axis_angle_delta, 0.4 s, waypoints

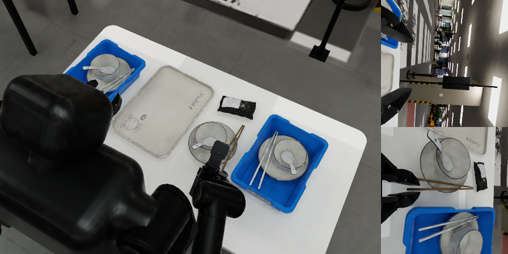R 383 -203 60, 57 3 -82, 4 -100 -1, 14. L 398 214 269, 98 -7 17, -8 -100 6, 94. Camera -151 -386 1285, 45 25 -86, 49 -87 0

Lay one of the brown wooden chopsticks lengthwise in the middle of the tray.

right position: 0.8 0.0 -2.0; rotation: -0.34 0.54 0.77 0.5; gripper: 1.3
